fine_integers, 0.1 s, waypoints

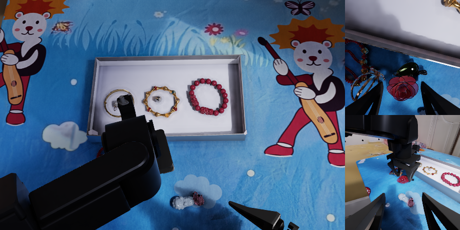R 386 -101 107, 57 81 -14, 82 -57 1, 55. L 492 40 20, 6 1 -100, 31 -95 1, 57. Camera 292 -60 681, 42 7 -90, 6 -100 -5
38567,-10097,10660,-17753,-9306,-15454,5547,49185,3955,2040,-30976,-4879,-1034,5695

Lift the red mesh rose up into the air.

38589,-10141,10677,-17719,-9310,-15480,5740,48377,3719,915,-31049,-4770,-944,5788
